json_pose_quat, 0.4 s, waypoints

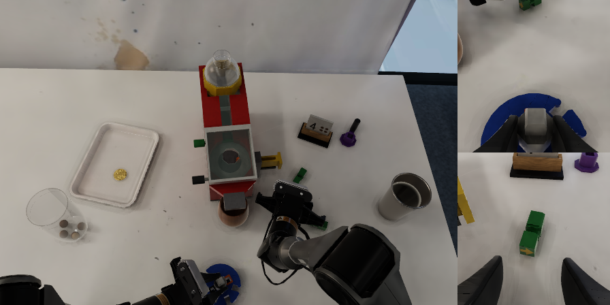R 354 -188 43, 81 -31 -49, -35 -94 1, 44. L 130 -1 53, 42 -73 -54, -86 -50 0, 26. Camera -5 -18 854, 50 0 -86, 2 -100 1
{"right": {"position": [0.354, -0.188, 0.043], "rotation": [0.097, 0.850, -0.151, 0.495], "gripper": 0.044}, "left": {"position": [0.130, -0.001, 0.053], "rotation": [0.239, 0.762, -0.437, 0.413], "gripper": 0.026}}

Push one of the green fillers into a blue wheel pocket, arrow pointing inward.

{"right": {"position": [0.391, -0.197, 0.017], "rotation": [0.097, 0.853, -0.154, 0.490]}, "left": {"rotation": [0.239, 0.761, -0.438, 0.414], "gripper": 0.016}}
